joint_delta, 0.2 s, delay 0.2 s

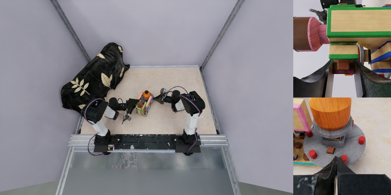R joints 16 114 32 72 -57 -8, 331 -66 77, 28 96 -9, 96 -28 -1, 2. L joints -18 103 18 82 70 93, 265 66 144, 3 -100 0, 1 0 -100, 31. Camera -150 -21 979, 48 2 -88, 1 -100 -2

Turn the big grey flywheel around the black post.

R477498496427274420501 L500500500500500500469
